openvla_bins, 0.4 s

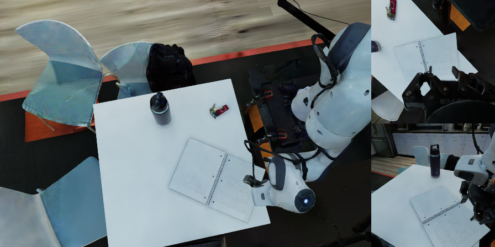R 280 262 1050, -19 10 98, 79 60 9, 66. Camera 1244, 0 -27 -96

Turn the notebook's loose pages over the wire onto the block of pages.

135 156 151 128 119 109 176
